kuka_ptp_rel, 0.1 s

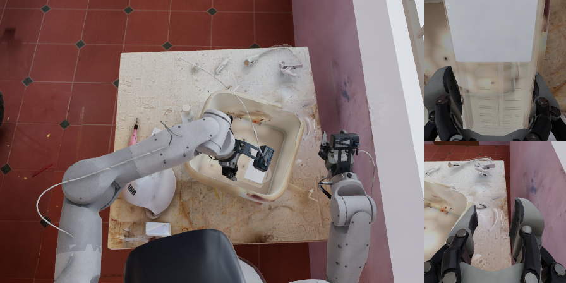R joints -103 -62 119 -127 -53 -5 47, 467 -407 220, 97 -1 -23, -1 -100 0, 41. L joints 5 -87 -5 -73 9 -45 -66, 395 -128 167, -8 -35 -93, -93 37 -6, 89. Camera 76 -43 1206, 36 0 -93, -3 -100 -1

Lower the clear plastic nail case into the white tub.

R: GRIP(39.9)
L: PTP_REL {A1 1.03, A2 -1.98, A3 0.30, A4 3.79, A5 2.22, A6 -1.73, A7 1.69}
L: GRIP(74.1)
